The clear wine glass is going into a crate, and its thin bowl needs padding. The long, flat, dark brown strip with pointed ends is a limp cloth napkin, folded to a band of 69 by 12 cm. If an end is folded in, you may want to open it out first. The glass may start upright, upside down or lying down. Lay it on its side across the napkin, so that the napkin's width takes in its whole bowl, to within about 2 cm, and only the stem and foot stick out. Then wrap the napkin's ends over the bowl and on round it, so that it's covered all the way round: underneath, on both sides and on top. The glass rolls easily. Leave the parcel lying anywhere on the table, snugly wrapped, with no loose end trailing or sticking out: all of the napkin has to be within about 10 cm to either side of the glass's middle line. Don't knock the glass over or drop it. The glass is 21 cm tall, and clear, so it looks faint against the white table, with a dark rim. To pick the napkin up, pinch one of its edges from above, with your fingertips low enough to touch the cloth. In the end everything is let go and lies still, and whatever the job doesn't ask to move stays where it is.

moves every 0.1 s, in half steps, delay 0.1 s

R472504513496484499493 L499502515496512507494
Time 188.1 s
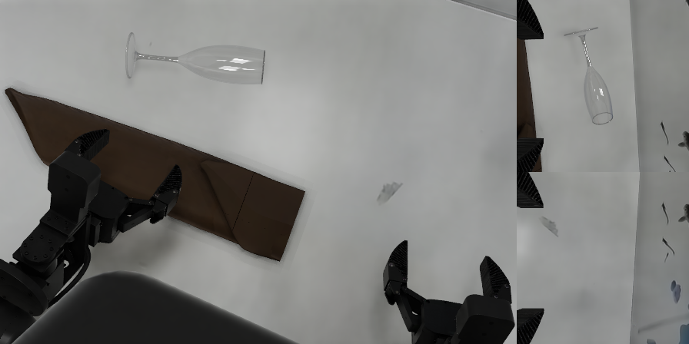C579 R561712268515557581598500482105e545626147 L458712303538557572589498455105e399628195

R444506524493470496493 L499504529491524515494
R457498525497478497494 L498492535499518511495
R453500526497476497490e544510518 L500492535499518511491e462508555
R441506527493468496492e554514526 L499504531492526516492e456510571
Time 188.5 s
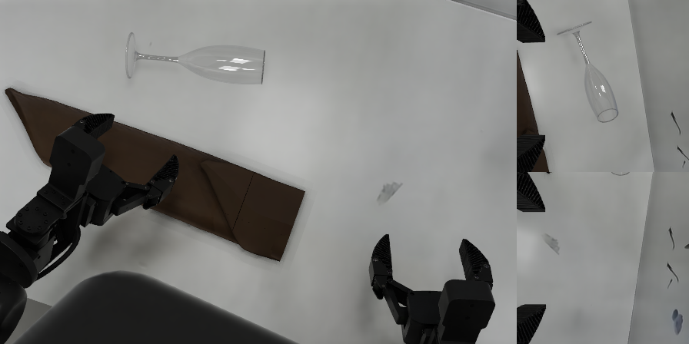C579 R552714271502560580600497499098e550627149 L457714306542565563582502443099e394629203

R457500525495476497494 L502494533497520511494
R453498526495476497490 L504494534497518511491
R439504527493468496492 L500502533491524515493
R455498526497478497494 L502492534498518509495
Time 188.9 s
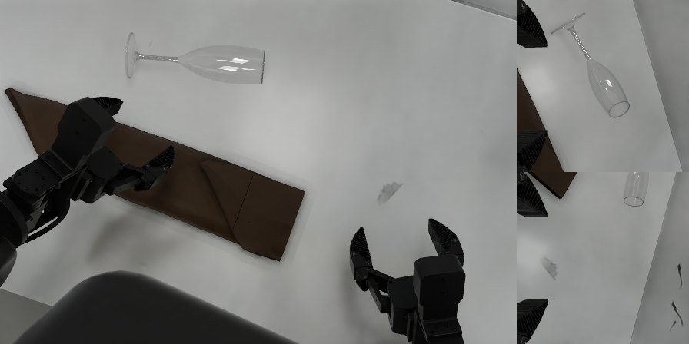C579 R541715276488565575598495520087e557630154 L457714312545573552571507430090e388631215

R457500525497476497491 L504496532497518511491
R441506527493468496493 L503504528492526516493
R459500525497478497494 L500494533497520511494
R455498528497476497490 L501498531497518511491
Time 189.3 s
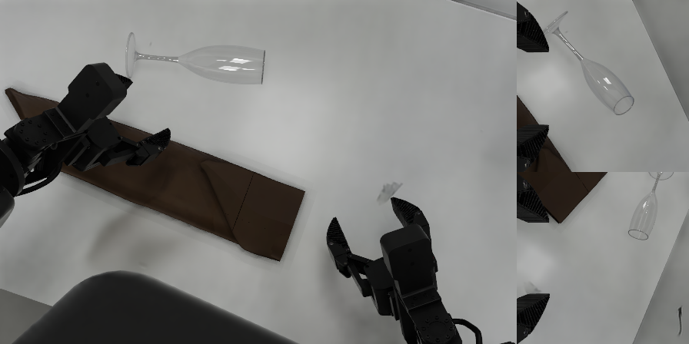C579 R532716281478567570593494536079e563634161 L457713319545578544560510420082e384631228

R440506525493468496492 L501506529491524515492
R457500525497478497494 L499498531497518511494
R457502525495476497491 L500498533497518511491
R444510522491468496492 L500506527490526517493
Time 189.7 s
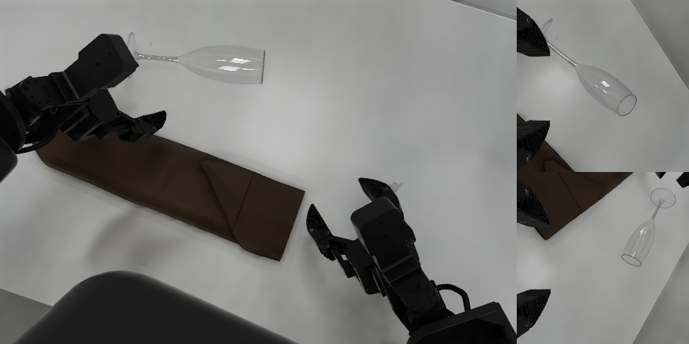C579 R522717284467572561585494553070e566638170 L457715322544584532547509412073e383630241

R461500526497478497494 L498498533497518513495
R459502525497476497490 L500498533497518511491
R442510525493468496492 L500506527489526515492
R457500527497478495494 L498498533497518511494
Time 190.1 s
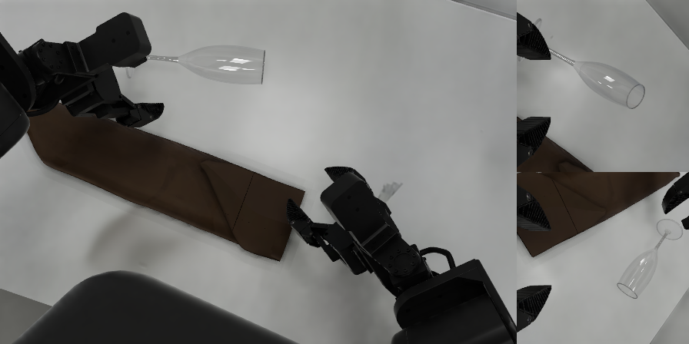C579 R512718289457575550572495569059e568641182 L456716328539590520531508405064e384628254

R457500525495478495491 L500498533497518511491
R442508523491468496492 L499504529492526516493
R457500527497476497494 L500496533497518511495
R463502526497480497490 L499498531497516511491
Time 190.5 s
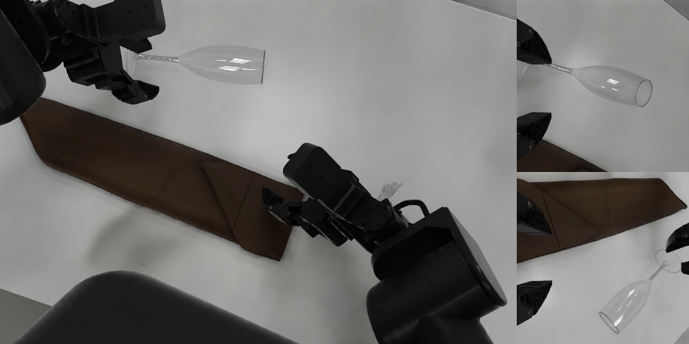C579 R503718294451578540559496580051e568644196 L456715334534593513518507402056e387626266

R457508517493476496492 L497504523493520512492
R456502523495476497494 L501498531497520511494
R478502518500488498500 L502500518498510507500
R482502513500490498492 L503502514497508505493
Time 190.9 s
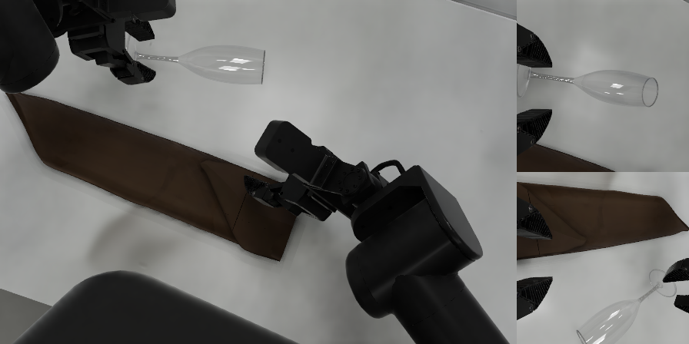C579 R496720297448580530548498588043e567645207 L456716338528596505506504400049e390624273

R478504510497488497492 L501502512497510505493
R477500514498488499494 L502498516498510507495
R482502511498490499500 L501500512497508505500
R485502508498492499500 L504500509499506502500
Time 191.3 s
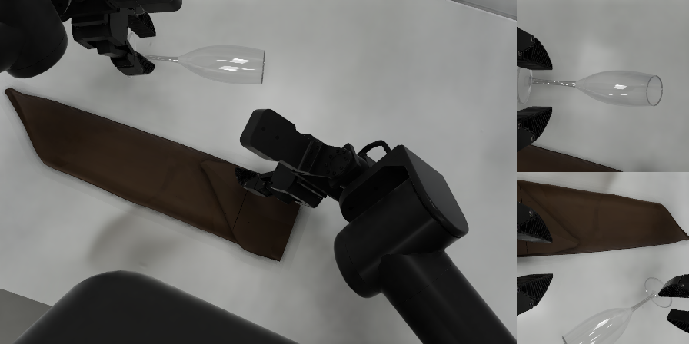C579 R492720298447581525541499591036e566644213 L456716340525597501499502400044e393624277

R485500506500492498500 L500500508499506504500
R487502505500492498500 L504500507499506504500
R487502505498492499500 L502500508499506502500
R487500507500494500500 L501500506499506502500
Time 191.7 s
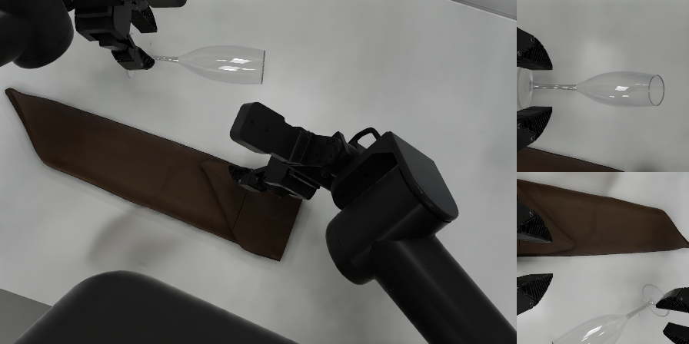C579 R490721299447582521537500593036e565644216 L455716341522598500496501400044e394624279

R493500506 L501500504
L504498501
hold
hold
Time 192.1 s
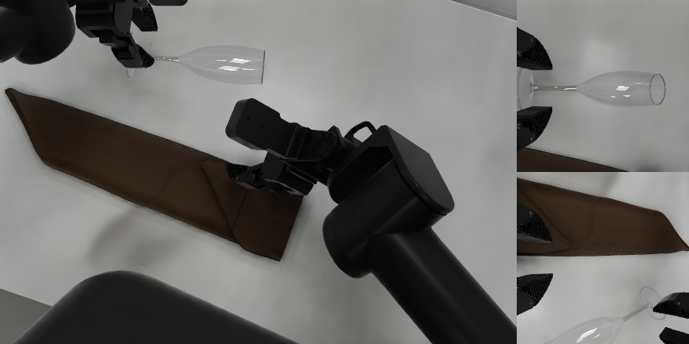C579 R489721300446582520535500594036e564644218 L455716342521598499494500400044e396624280

hold
R497528497 L508522500500500500494
R494550493 L514540499500502498494
R494556485 L514542497498502500495
R497542488496500499500 L506538499498500500495
R499532494 L508534500
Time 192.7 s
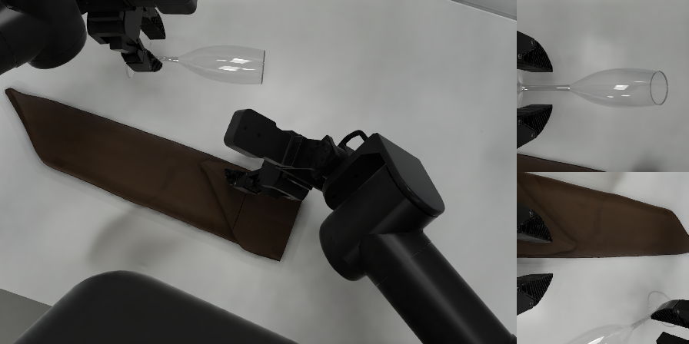C579 R488730299446582520535500594036e562645218 L458724342522598498493500400038e400626280

R500524500 L504530499
R500516500 L504522499
R500508498 L502518501
Re511494510 L502514501
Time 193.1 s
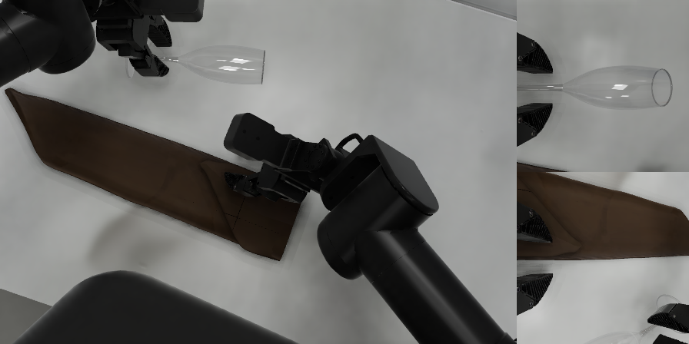C579 R488733299446582520535500594036e560645219 L459729341522598498493499400035e403628280

Re513494509 L502514501
R506502501 L502514501
R504502499 L502514501
R504502499 L502512501
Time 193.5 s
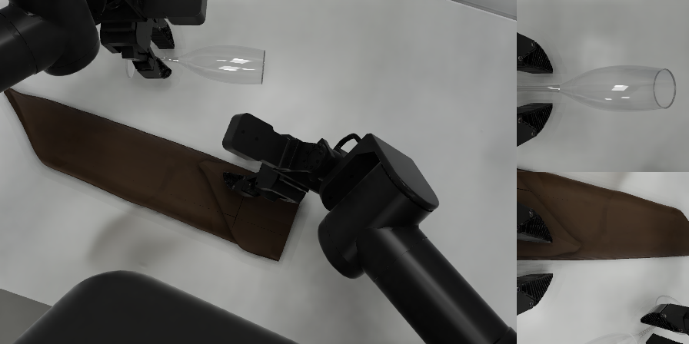C579 R488733299446582520535500594036e561644220 L460731341522598498493499400035e404629280

R504502499500500500464 L500508500500500500465
R502502500500500500464 L498502500500500502465
R502502500500500500474 L500500502502500501475
R500502498500500500492 L502500501502500500493
